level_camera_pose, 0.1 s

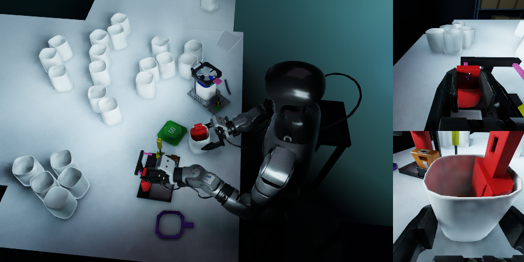R 22 1051 677, -92 31 -25, -26 0 97, 72. L -166 979 499, -97 18 14, 14 -1 99, 28. Camera 1090, 0 83 56, 100 0 0
R506763419408531475474500597072 L459745375403518514514499599028

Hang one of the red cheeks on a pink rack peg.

R505763419408531475474500597059 L457745375403519514514499599016
